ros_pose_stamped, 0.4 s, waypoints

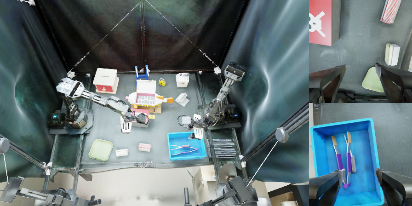R -177 -263 153, 1 40 -92, 99 -11 -4, 50. L -123 127 149, 1 7 -100, -100 -3 -1, 54. Camera -690 -14 1340, 53 -3 -85, -4 -100 1
right_pose: {position: {x: -0.1767, y: -0.2632, z: 0.1531}, orientation: {x: -0.731, y: -0.651, z: -0.139, w: 0.149}}
right_gripper: {position: 0.0499}
left_pose: {position: {x: -0.1227, y: 0.1272, z: 0.1488}, orientation: {x: -0.718, y: 0.695, z: 0.020, w: 0.027}}
left_gripper: {position: 0.0537}

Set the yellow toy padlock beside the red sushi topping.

right_pose: {position: {x: -0.0499, y: -0.2318, z: 0.1625}, orientation: {x: -0.822, y: -0.563, z: -0.041, w: 0.075}}
right_gripper: {position: 0.0505}
left_pose: {position: {x: -0.1934, y: 0.1630, z: 0.1044}, orientation: {x: -0.737, y: 0.676, z: -0.002, w: 0.005}}
left_gripper: {position: 0.0541}
